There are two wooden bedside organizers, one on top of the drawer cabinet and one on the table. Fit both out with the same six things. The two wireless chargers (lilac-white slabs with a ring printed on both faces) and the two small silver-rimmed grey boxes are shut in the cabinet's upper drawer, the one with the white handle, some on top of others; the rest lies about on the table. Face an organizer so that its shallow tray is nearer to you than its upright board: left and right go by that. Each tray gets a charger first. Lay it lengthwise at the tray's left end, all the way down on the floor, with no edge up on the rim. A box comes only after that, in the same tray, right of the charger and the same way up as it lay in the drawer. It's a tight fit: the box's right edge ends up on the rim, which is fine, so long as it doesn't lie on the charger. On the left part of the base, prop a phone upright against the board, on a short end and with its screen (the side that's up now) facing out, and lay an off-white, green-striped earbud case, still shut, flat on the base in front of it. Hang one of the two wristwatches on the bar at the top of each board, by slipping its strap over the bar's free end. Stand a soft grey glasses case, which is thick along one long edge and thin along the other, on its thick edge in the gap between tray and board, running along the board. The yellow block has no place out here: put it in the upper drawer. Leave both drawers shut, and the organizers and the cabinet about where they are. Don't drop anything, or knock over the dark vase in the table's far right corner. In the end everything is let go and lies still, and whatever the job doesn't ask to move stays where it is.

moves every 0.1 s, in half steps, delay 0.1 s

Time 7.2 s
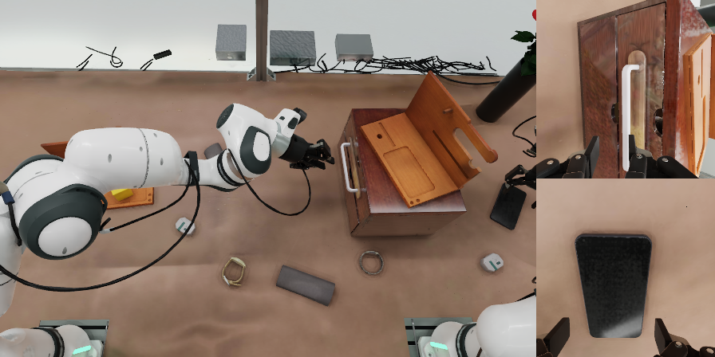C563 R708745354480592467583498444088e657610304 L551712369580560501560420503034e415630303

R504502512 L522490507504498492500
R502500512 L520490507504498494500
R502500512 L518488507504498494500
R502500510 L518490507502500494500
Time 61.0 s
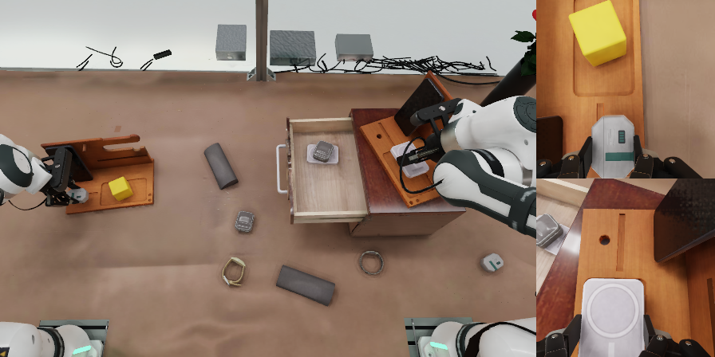C563 R600692363487594532593500537066e632585236 L357742354523597503514499401044e367592277

L498488502
L500490500
L502490498
L504492496
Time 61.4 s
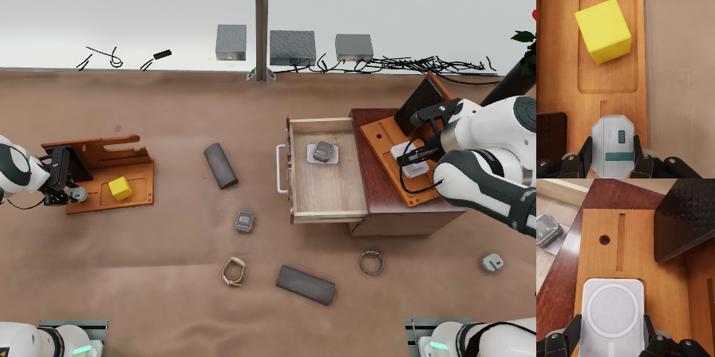C563 R600692363487594532593500537066e632585236 L356742355523597504515500401044e366592277

L506492496
L506492496
L506492496
L506492496
L506492496
L506494494
L504498494
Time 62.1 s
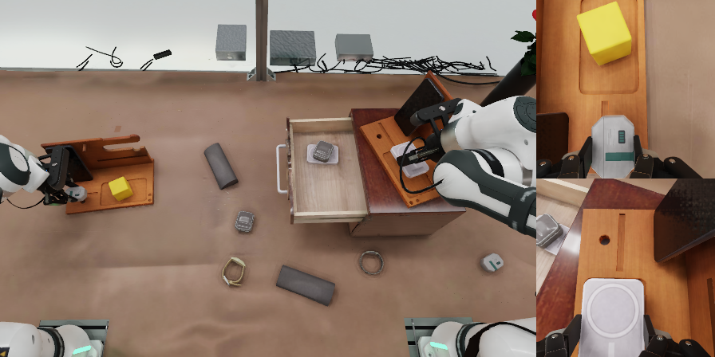C563 R600692363487594532593500537066e632585236 L356741355524597504515500401044e367591276

L502500494
L500502494
L500502494
hold
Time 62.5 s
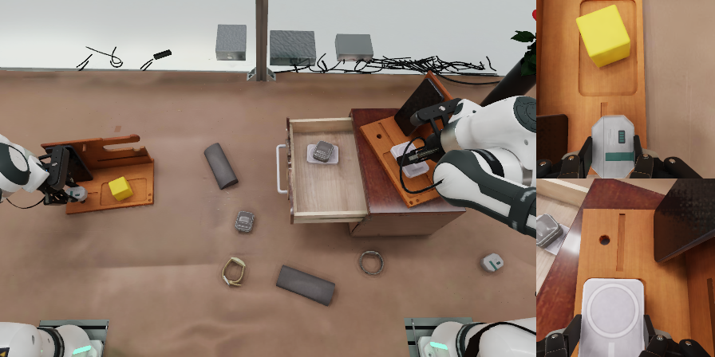C563 R600692363487594532593500537066e632585236 L357741355524597503514500401044e367591276

hold
hold
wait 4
R498514500 L498514502500500494490
R498528500498500498490 L496528504500502486490
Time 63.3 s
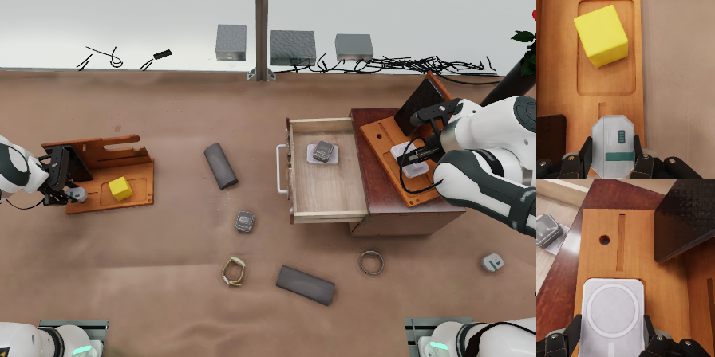C563 R600692363487594532593500537066e632585236 L357740355524597504515500401044e367591275

R498532500 L496540504500502488490
R496534500 L490554506498504492490
R496524500 L488558508
R496514500 L490554514
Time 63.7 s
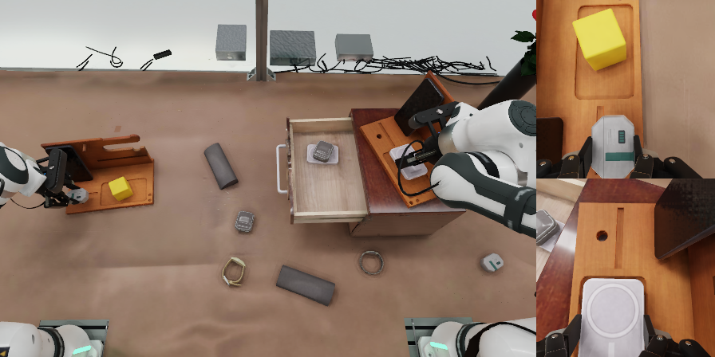C563 R600695363488594531593500536066e632585238 L357742353529596505515501401044e366592277

R496506500 L489544520
R496502500 L491534524
R496502500 L491528524500500500514
R496502500 L489526522500500500514
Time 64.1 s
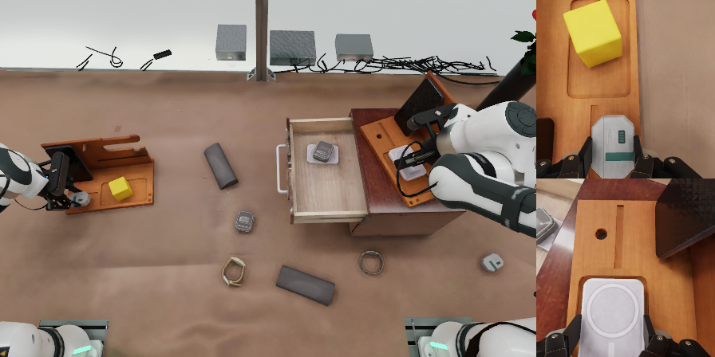C563 R600696363488594531593500536066e632584239 L357745353530595504514499401044e366593279

L489526520500500500514
L489526520500500500507
L492526516
L494524510
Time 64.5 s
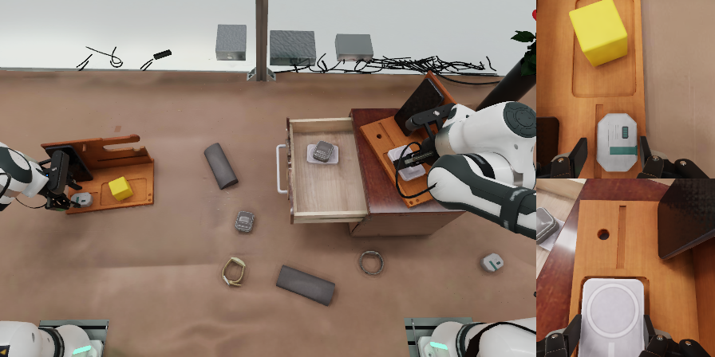C563 R599696363488594531593500537066e632584239 L357746355530595504514500401058e365594281

L496516504
L500506502
hold
L502492498
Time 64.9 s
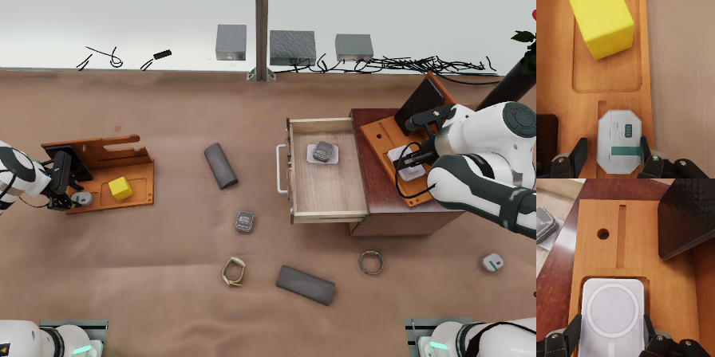C563 R599697363488594531593500537066e632584239 L356750356530595503514499401058e364596285

L502492496
L500488496
L498482496
R500504500 L490454496
R500510500 L482428493
R500514500 L502408486500492502517
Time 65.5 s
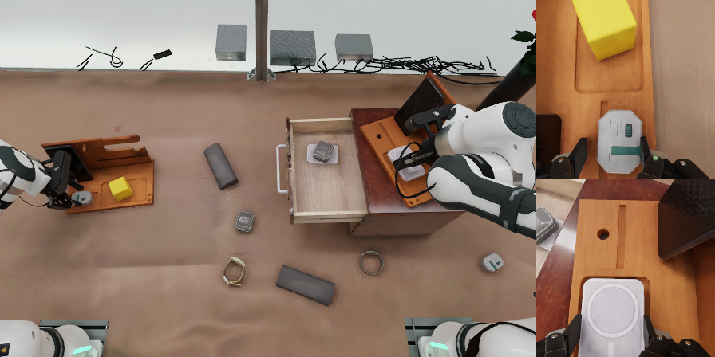C563 R599697363488594531593500537066e632584239 L356749357530595504514500401058e364595283

R500516498 L527396477496484502517
R500512498 L539412469496484502516
R500508498500500500522 L557428460496484502500
R500504498500500500522 L567442456496484502500
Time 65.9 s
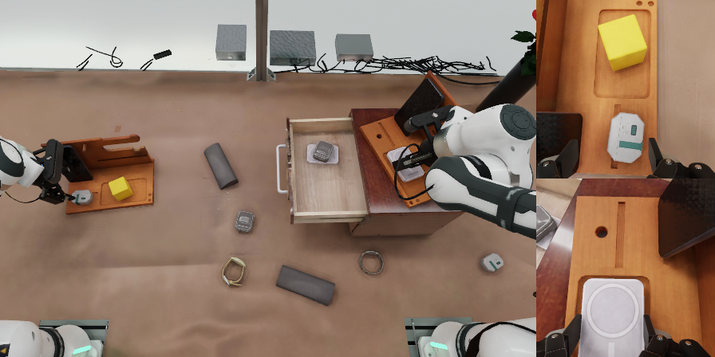C563 R600699363488594531593500537066e632584240 L357737359529596507520501402075e366591275

R500502498500500500522 L575450458494484502500
R500502498500500500515 L579454462494482504500
R500498494 L579458470496482504500
R500492492 L579464474496480504500
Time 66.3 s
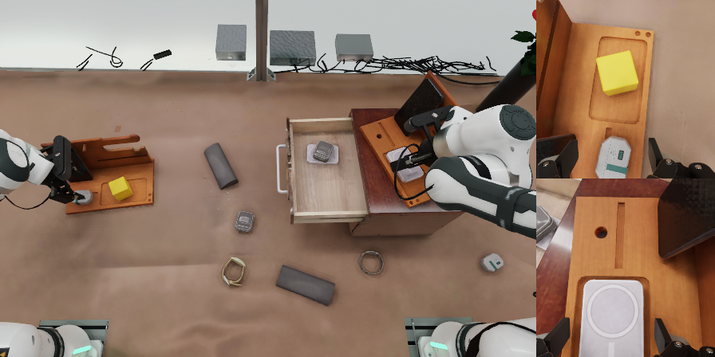C563 R600699363488594531593500536088e632584241 L367731357529595508528500404075e369588268

R502478488 L577474482498480506500
R504466484 L574484490498480506500
R504466484 L552490490500486506500
R505458480 L542500495500488506500
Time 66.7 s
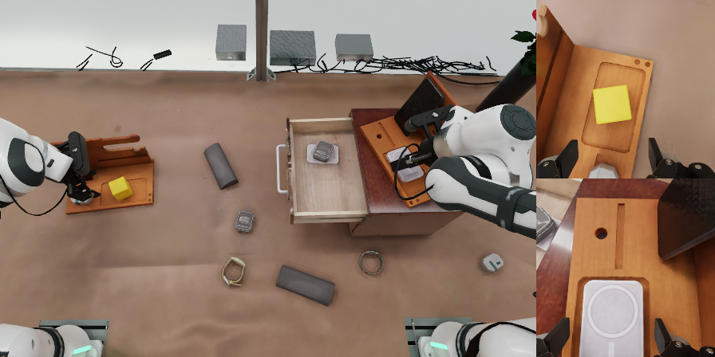C563 R599698363488594532593500536088e632584240 L379729357527596510537499407075e371587264

R507456476 L532506501498488506500
R507456476 L530510505498488506500
R507464478 L524512503498490506500
R507472482 L518520507498492506500
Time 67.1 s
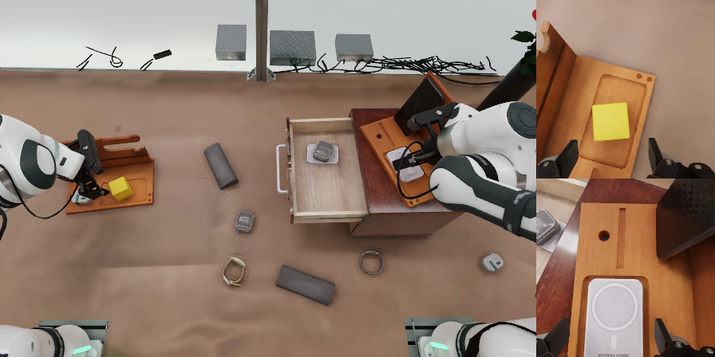C563 R600694362488594532593499536088e632585236 L385728359526596512543500410075e373587264

R506480484 L512524508496492506500
R506484486 L510526510496492504500
R506486486 L510524512496494504500
R506486490 L512522516498494504500
